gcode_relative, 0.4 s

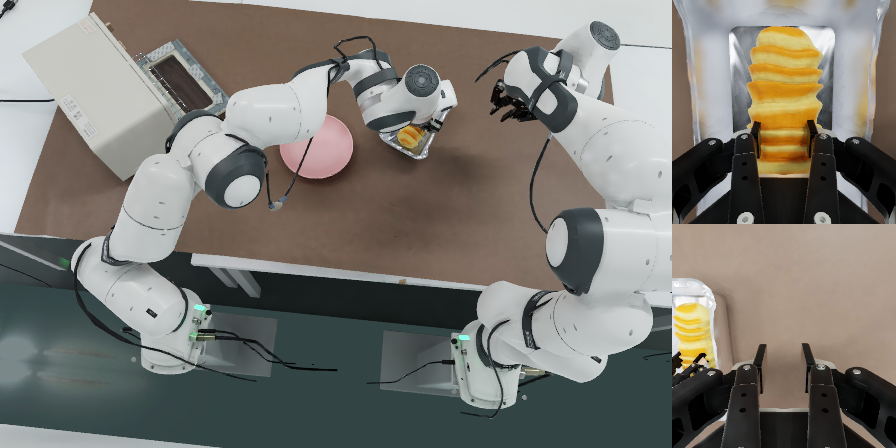R 546 -368 140, 10 24 -97, -38 -89 -26, 31. L 557 -175 31, 28 -12 -95, -40 -92 0, 39. Camera -145 -10 1166, 32 2 -95, 10 -99 1

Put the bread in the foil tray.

T1 G91 G1 X0.0 Y0.0 Z0.0 A0.0 B0.0 C0.0 S29.9
T2 G91 G1 X-2.1 Y0.1 Z19.5 A0.0 B0.0 C0.0 S66.0
